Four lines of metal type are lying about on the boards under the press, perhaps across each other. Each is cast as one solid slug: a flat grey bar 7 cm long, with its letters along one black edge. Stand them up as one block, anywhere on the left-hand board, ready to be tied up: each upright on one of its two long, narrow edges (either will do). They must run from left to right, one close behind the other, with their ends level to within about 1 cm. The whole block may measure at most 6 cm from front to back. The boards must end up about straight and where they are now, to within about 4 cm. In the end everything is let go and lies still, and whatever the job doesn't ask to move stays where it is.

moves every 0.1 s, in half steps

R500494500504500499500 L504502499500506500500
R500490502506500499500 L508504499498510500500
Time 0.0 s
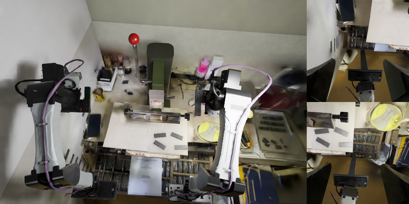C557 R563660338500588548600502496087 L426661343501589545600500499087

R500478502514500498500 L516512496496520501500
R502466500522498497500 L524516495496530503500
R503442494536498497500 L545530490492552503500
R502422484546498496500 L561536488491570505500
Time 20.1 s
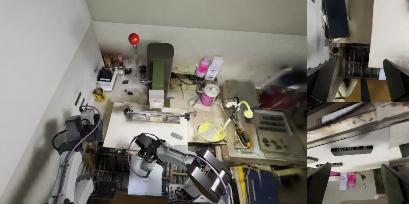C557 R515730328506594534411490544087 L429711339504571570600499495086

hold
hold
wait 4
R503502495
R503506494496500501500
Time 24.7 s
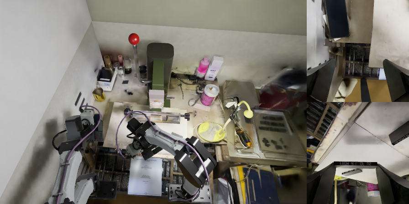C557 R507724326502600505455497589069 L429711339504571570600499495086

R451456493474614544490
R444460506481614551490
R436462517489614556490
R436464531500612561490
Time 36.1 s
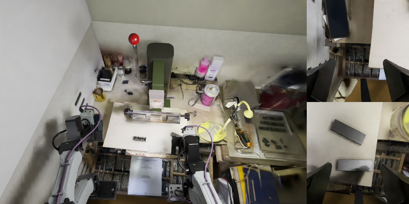C557 R546728327498565576600501502085 L429711339504571570600499495086

R497508505490500499500
R497508506490500499500
R497504510490500499500
R496494519492500501500
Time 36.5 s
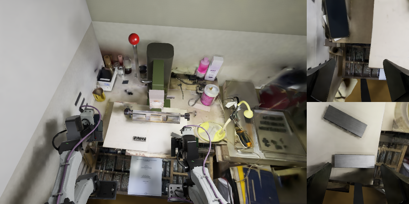C557 R546734325499573569600500502085 L429711339504571570600499495086

R497490523494500501500
R495488523496500501500
R496492517496500501500
R496494513496500501500
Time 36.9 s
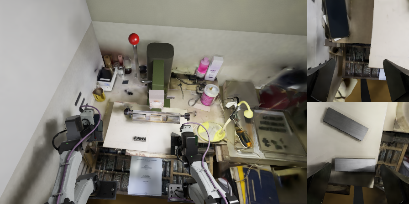C557 R546734327499576565600500502085 L429711339504571570600499495086

R497496508
R497496506496500501500
R499496504
R501496504
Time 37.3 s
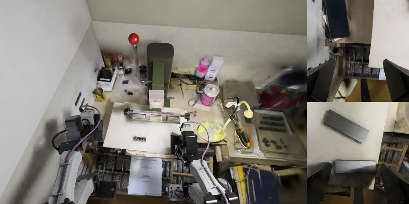C557 R546734328499576565600500502085 L429711339504571570600499495086

hold
hold
hold
hold
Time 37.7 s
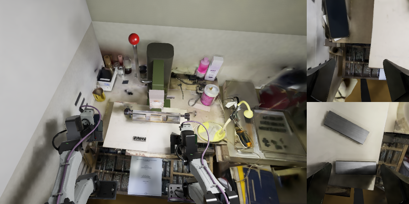C557 R546734328499577564600500502085 L429711339504571570600499495086

hold
hold
hold
hold
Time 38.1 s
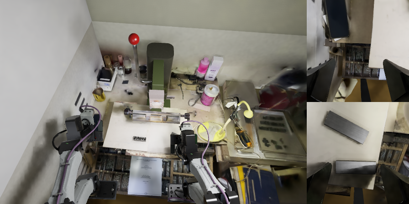C557 R546734328499577564600500502085 L429711339504571570600499495086

hold
hold
hold
R498500500500500500473
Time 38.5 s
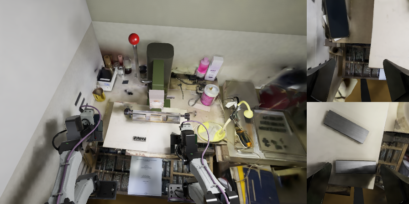C557 R546734328499577563600500502080 L429711339504571570600499495086

R498500500500502500473
R500500500500502500483
R500500500500502500489
R500500500500502500490
R500500500500502500490
R502498500
R502496500502502500490
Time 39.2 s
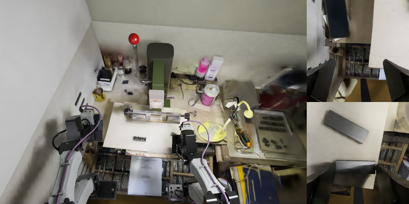C557 R546734328499577563600500502070 L429711339504571570600499495086

R504492497504510501490
R505486493506516501490
R497480492502528502490
R489476493498538502490
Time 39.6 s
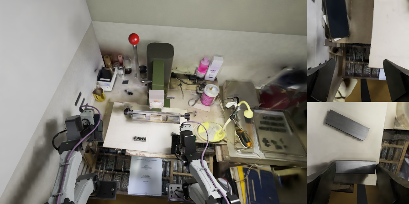C557 R544732327502577563600501496069 L429711339504571570600499495087

R465468509501538506490
R447462525507538509490
R437478529509536509490
R437490527511534507490
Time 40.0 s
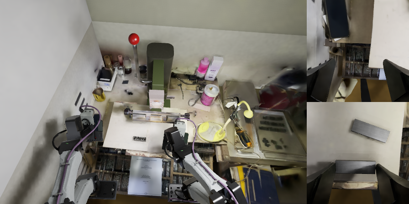C557 R532728329505577563599505487069 L429711339504571570600499495087

R452502515510532503490
R461502509512530500490
R469504506512522498490
R472508504507514495490
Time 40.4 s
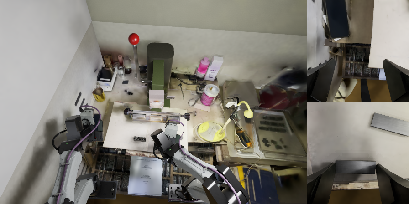C557 R523730329509577563598505480069 L429711339504571570600499495087

R486514504503510492490
R497516505499506490490
R505514507499506490490
R509510507499504492490
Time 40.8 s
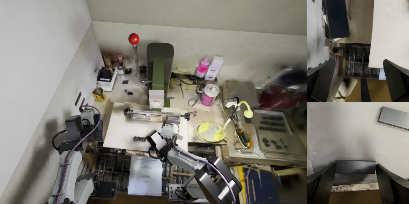C557 R520734328512578561598501479069 L429711339504571570600499495087

R509504507501504494490
R509500507503504495490
R509500505503504495490
R509498505503504495490
R509500505503504495490
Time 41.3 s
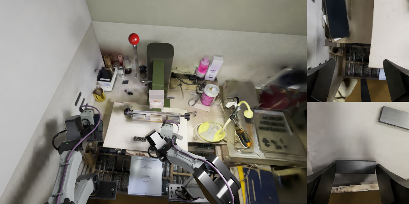C557 R520734328513579561598500479069 L429711339504571570600499495087

R509500505503504495490
R509498505503502495490
R506498503
R505498503
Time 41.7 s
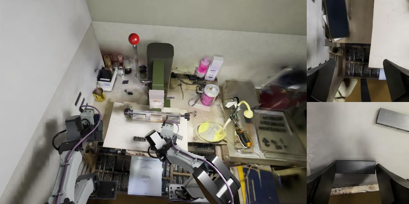C557 R521734329515578561598499478069 L429711339504571570600499495087

hold
hold
hold
hold
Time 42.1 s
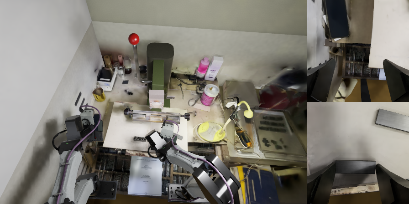C557 R521734329515577561597499478069 L429711339504571570600499495087

R500500500500500500518
R500500500500500500518
R500500500500500500514
hold
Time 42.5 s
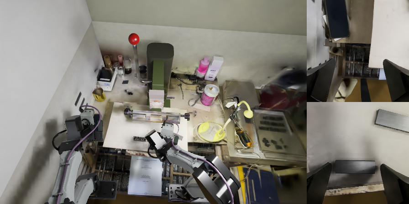C557 R521734329515577562597498478085 L429711339504571570600499495087

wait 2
R498498500
R498496500502500502500
R499486504509502505500
R499478510517504506500
R500472514525508507500
R504474514531510504500
R509480507538512501500
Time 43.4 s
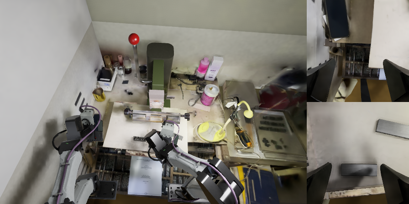C557 R520730332515570570597503476085 L429711339504571570600499495087

R511480505544512500500
R508484499540510501500
R505488495536508501500
R505492493529506502500
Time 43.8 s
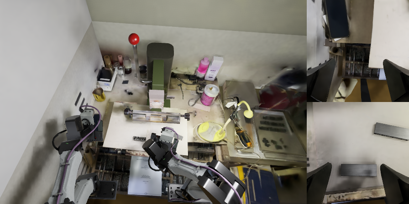C557 R520729330517557581597504477085 L429711339504571570600499495087

R505496489520502501500
R507498491512502500500
R505502489508500501500
R507504491
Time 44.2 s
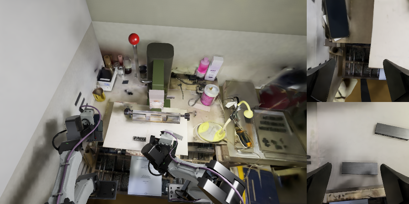C557 R520728329517552584598504478085 L429711339504571570600499495087

R511506492
R511504494
R509504495
R509504495
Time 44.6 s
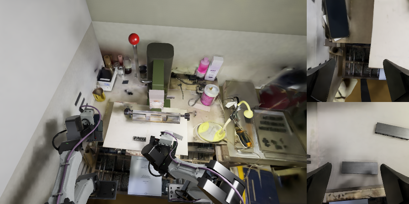C557 R520729329516551584598504478085 L429711339504571570600499495087

R511504494
R509502495
R504500497
hold
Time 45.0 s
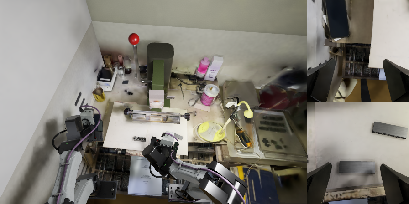C557 R521729328517551585597505478085 L429711339504571570600499495087

hold
hold
R500504498
R500506498498500498500
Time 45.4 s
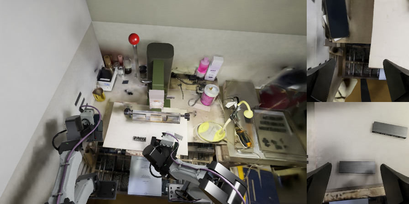C557 R521729328517551585597506477085 L429711339504571570600499495087

R500512498495500495500
R500518498493500493500
R500522498492500489500
R498518500493500491500
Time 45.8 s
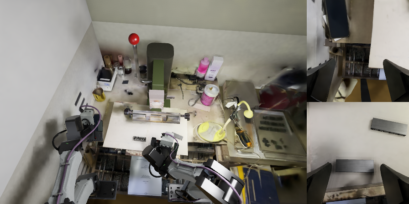C557 R522732327519552583597501477085 L429711339504571570600499495087

R494510503495500493500
R491504505
R489500506
R489498508
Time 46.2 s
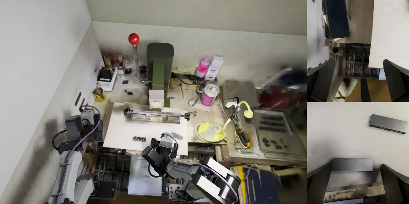C557 R522733327520553582597499477085 L429711339504571570600499495087

R489496508
R489496508
R489496508
R489496508
R493496505
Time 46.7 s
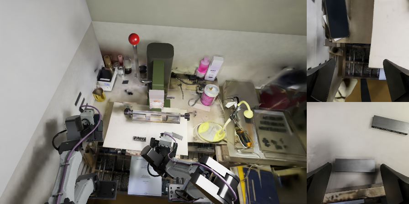C557 R521733328520553582597499477085 L429711339504571570600499495087

R496498503
hold
hold
hold
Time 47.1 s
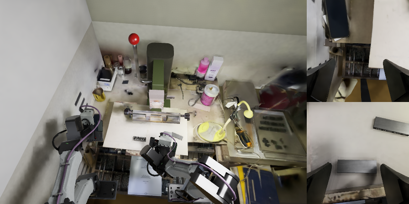C557 R520733328520553583597500477085 L429711339504571570600499495087

hold
hold
R502502498498500498473
R502502498498500498473
R504502497498500498483
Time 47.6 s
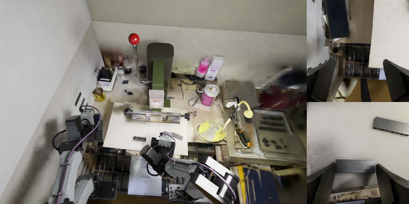C557 R520733328520553582597499477069 L429711339504571570600499495087

R502502498498500498490
R502502498498500498490
R502502498498500498490
R502502498498498500490
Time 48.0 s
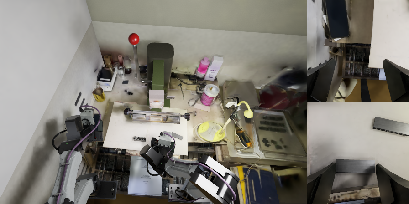C557 R521732328520553582597499477069 L429711339504571570600499495087

R499500496498496500490
R495498493494490501490
R491496491490484501490
R482492484478468501490
R471490482470456500490
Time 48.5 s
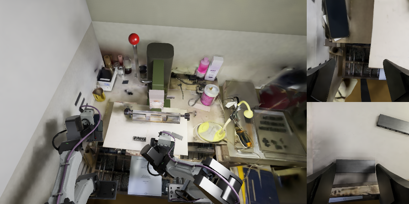C557 R519732327514558580599498484069 L429711339504571570600499495087

R461478483462442501490
R449468485456430502490
R444456489456420500490
R442450490456414500490
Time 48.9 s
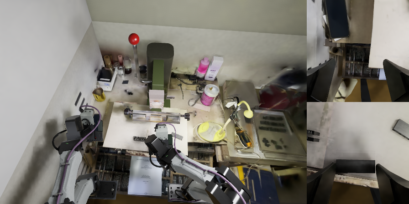C557 R514727327494574567599498511069 L429711339504571570600499495087

R447452485459406494490
R453454482460402491490
R461464479462396485490
R469468480465394483490
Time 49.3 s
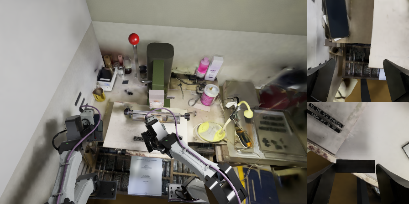C557 R509719328476586545587498550069 L429711339504571570600499495087

R475470479469392480490
R479472481473392477490
R482476484476390475490
R488480485480390472490
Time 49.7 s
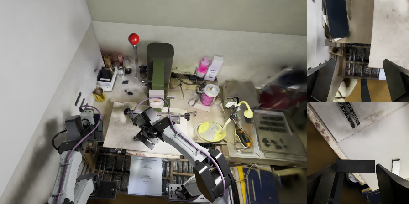C557 R505715329473593524558496581069 L429711339504571570600499495087

R490482489484390468490
R491484491487388463490
R485488496492386459490
R486492504498384454490
